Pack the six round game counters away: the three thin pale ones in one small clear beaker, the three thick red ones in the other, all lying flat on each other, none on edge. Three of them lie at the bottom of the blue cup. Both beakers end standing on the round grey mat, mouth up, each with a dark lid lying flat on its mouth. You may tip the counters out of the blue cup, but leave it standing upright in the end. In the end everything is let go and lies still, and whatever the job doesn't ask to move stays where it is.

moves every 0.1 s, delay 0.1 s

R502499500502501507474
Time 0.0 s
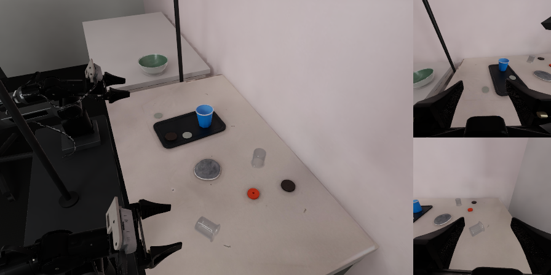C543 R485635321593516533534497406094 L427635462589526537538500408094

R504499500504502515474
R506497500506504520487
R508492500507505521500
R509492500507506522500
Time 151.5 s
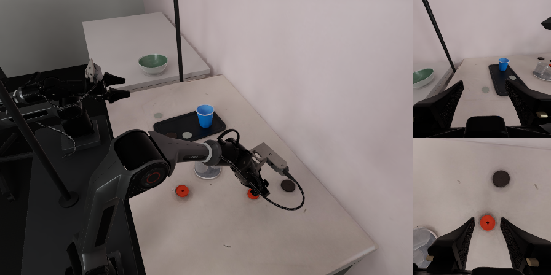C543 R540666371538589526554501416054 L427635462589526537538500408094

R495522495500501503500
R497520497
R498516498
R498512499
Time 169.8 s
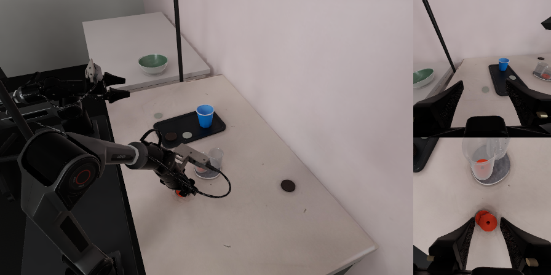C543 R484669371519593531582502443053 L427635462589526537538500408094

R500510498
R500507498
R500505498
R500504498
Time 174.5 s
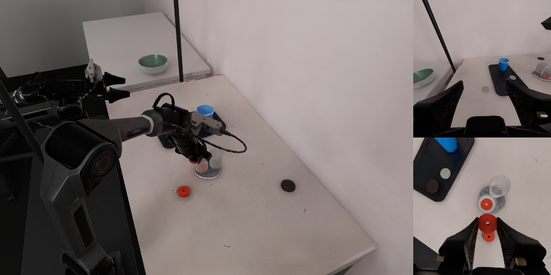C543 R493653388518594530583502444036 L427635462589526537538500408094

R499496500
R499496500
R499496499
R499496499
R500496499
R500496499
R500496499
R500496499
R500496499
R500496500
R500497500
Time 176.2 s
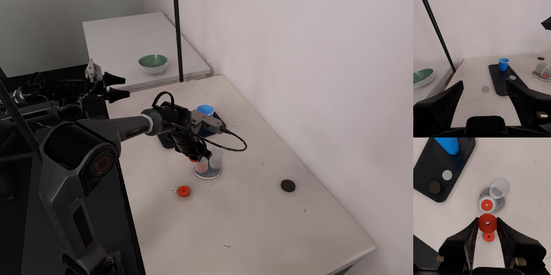C543 R494651389519593531583502444036 L427635462589526537538500408094

R507511510
R507510510
R507508510
R507507509
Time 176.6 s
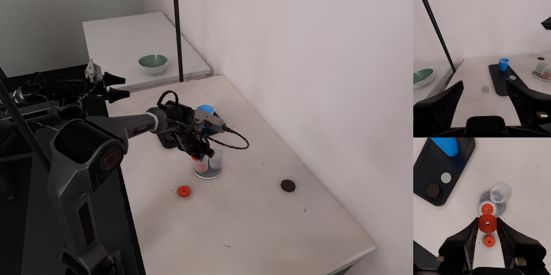C543 R495654392518594530583502444036 L427635462589526537538500408094

R507507508
R507507508
R507507508
R506506507
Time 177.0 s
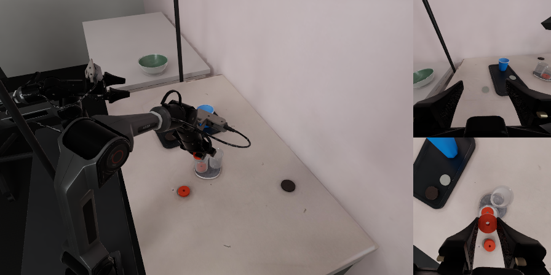C543 R497655394518594530583502445036 L427635462589526537538500408094

R505504504
R504503502
R503502502
R503502502
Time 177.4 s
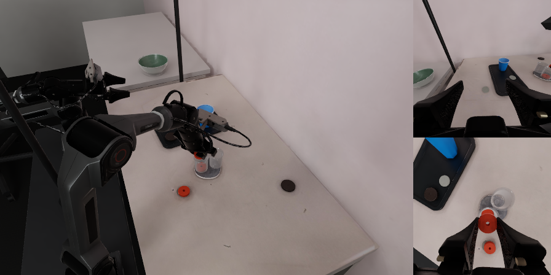C543 R497656395518594530583502445036 L427635462589526537538500408094

R503502502
R503502502
R503502502
R503502501
R502502500
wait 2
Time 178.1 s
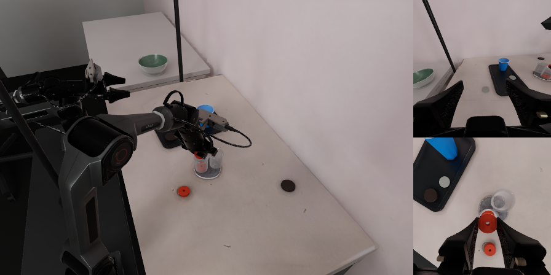C543 R498656395518593530583502445036 L427635462589526537538500408094

hold
hold
R501501499
R502501498
R502501498
R502500498
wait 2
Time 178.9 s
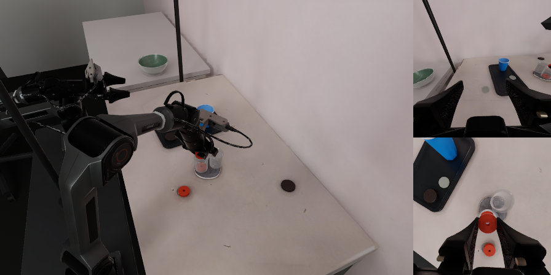C543 R498656395518593531583502445036 L427635462589526537538500408094

hold
R500500499499500500514
R500500499499500500512
R500500499500500500508
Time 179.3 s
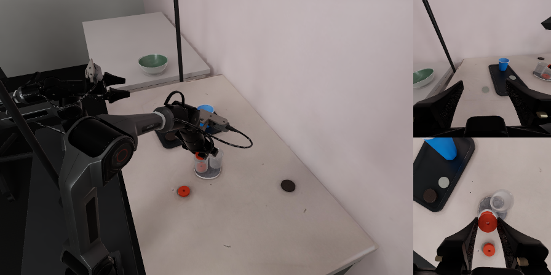C543 R498656395518593531583502445043 L427635462589526537538500408094

hold
hold
hold
hold
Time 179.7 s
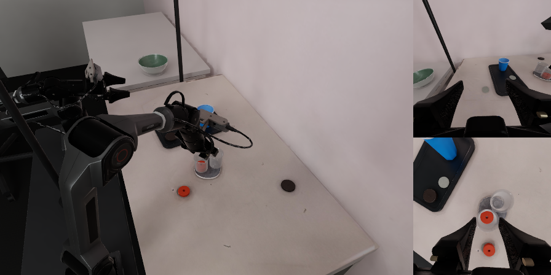C543 R498656395518593531584502445047 L427635462589526537538500408094

hold
R496490493499499500500
R492481487499498500500
R485489476499496500506
R480502468499494501506
R479514466499494501500
R480518467499494501500
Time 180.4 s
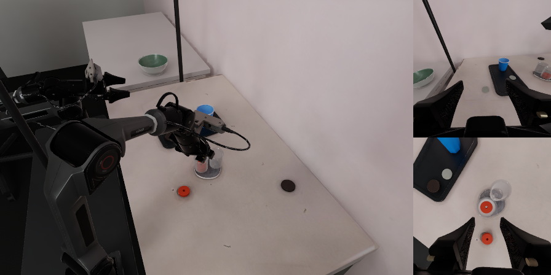C543 R493654386516594531586502450052 L427635462589526537538500408094

R481517470500495500500
R483516473500495500500
R487513479500496500500
R490515484500497500500
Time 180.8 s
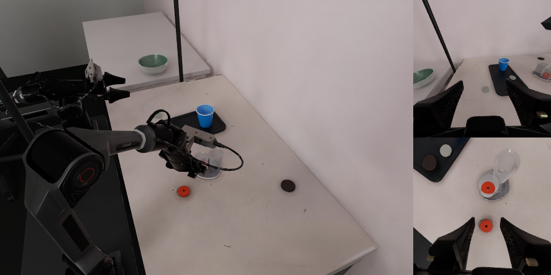C543 R488659377515594532589501455052 L427635462589526537538500408094

R492516489
R493517491500499501500
R494515492
R495513493500499501500
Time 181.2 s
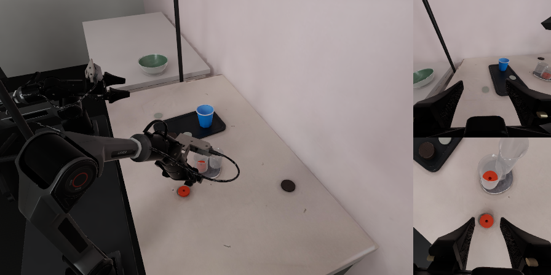C543 R486663374515593533590501457052 L427635462589526537538500408094

R496511494
R496511495
R495511495499499501500
R495512494
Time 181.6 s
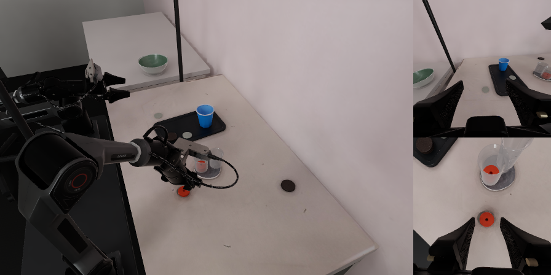C543 R485665372515593534591501458052 L427635462589526537538500408094

R496510495
R497507496
R497506498
R497506498
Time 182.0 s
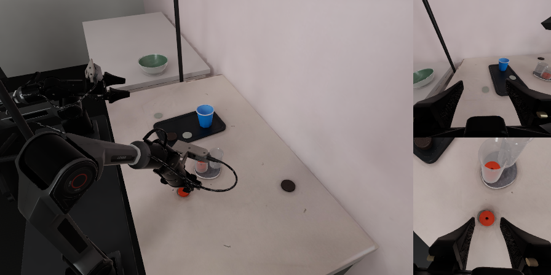C543 R485666372515593534591501459052 L427635462589526537538500408094

R497506498
R497506497
R497506497
R496506497
R496506498
R497506498
R497505498
R497505498
R497506498
R497505498
R497505498
R497506498
R497505498
R497505498
R497505498
R497505498
R497505498
R497505498
R497505498
R498504498
R498504499
R499503499
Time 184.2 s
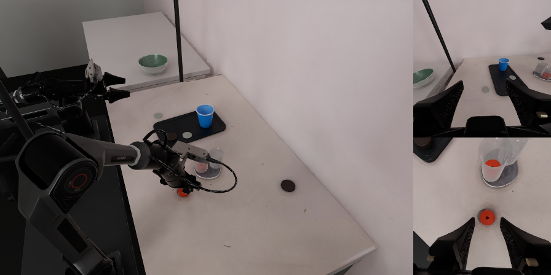C543 R484667371514593534591501458052 L427635462589526537538500408094

R499503499
R499511498
R498518497
R499521497
R500515498
R500512499
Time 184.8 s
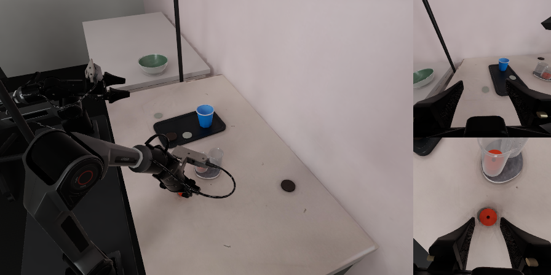C543 R484671370514593533591502458052 L427635462589526537538500408094

R500512499499500500500
R500512499
R499511498498499501500
R497510497
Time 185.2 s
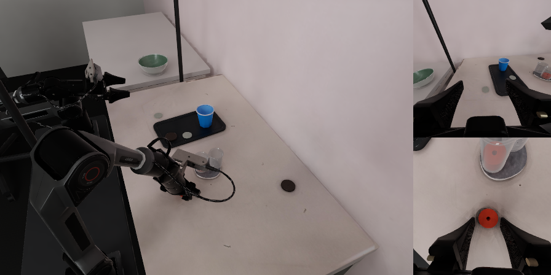C543 R484674370514593533591501458052 L427635462589526537538500408094

R496511496498499502500
R496510495497500502500
R496510495497500502500
R496510495498500502500
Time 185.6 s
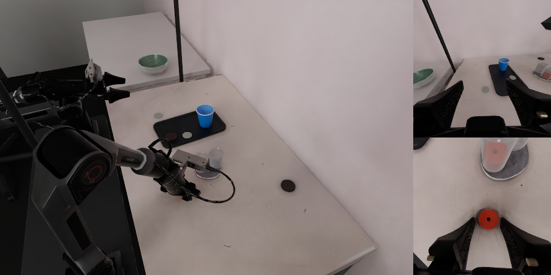C543 R484675371514593534591502458052 L427635462589526537538500408094

R496510495498500501470
R496510494498500501470
R494510494498500502483
R494510493497499502488
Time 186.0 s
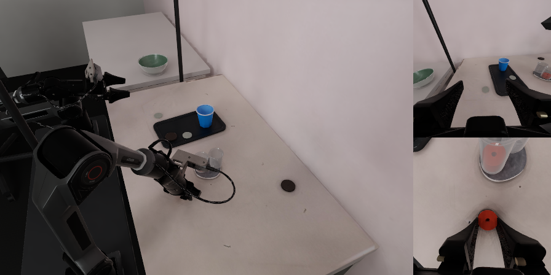C543 R484675371515593535591501458036 L427635462589526537538500408094

R494510493497499502488
R494510493497499502488
R494510493497499502490
R494510493496499502490
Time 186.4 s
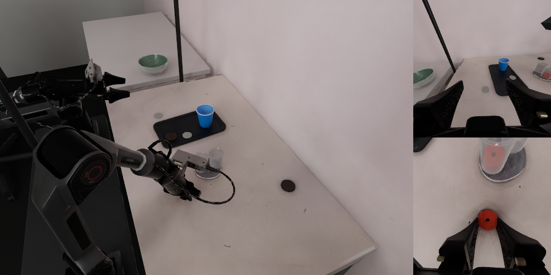C543 R484675371515592535591501458036 L427635462589526537538500408094

R494510493496499503490
R493510493497500503490
R500487502499499501490
R507465511502500499490
R513450522
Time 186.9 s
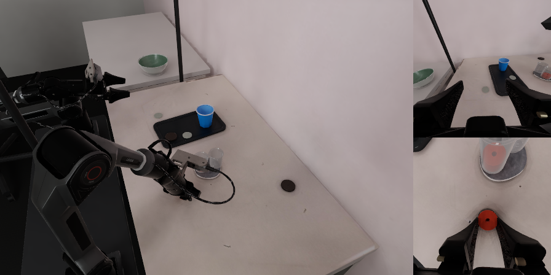C543 R484673371514593535591502458036 L427635462589526537538500408094

R520440531502499498490
R520444532500497498490
R517448531499497499490
R511470521498497500490
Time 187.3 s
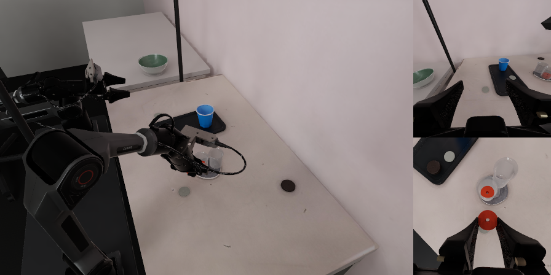C543 R491656381516591537591502458036 L427635462589526537538500408094

R506490513498498501490
R503502507497498501490
R502501505
R501497504
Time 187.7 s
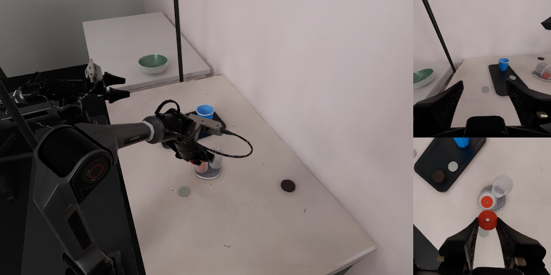C543 R494653385514593535591502459036 L427635462589526537538500408094

R501495503
R500495503
R500495503
R500495503
R500495503
R500495503
